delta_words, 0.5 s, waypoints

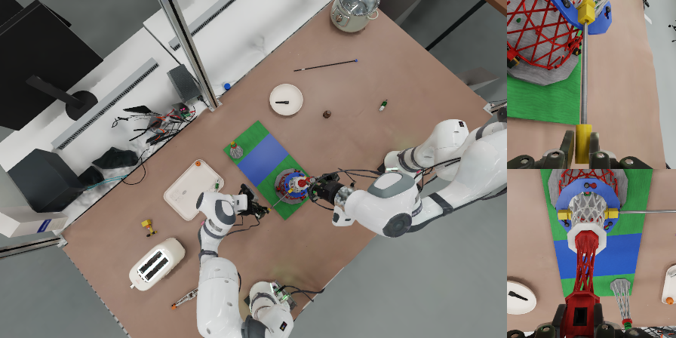R 222 797 63, -33 87 37, -75 0 -66, 25. L 56 1023 -65, 77 62 -14, 47 -71 -52, 14. Camera 1181, 0 99 14, 100 0 0

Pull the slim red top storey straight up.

R tipaway 0 close 25 L right 10 away 7 tipaway 0 close 14
